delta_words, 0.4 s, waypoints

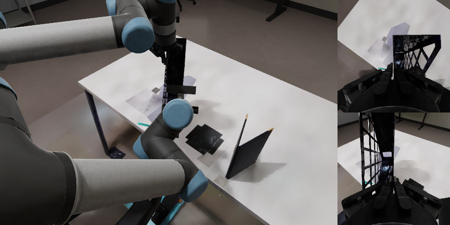R 45 612 605, 7 67 74, 100 0 -10, 4. L -11 495 747, 2 96 27, 100 1 -9, 4. Camera 815, 0 73 69, 100 0 0

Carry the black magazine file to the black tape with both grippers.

R right 2 up 4 near 2 cw 1 close 4 L right 4 up 3 cw 1 close 3
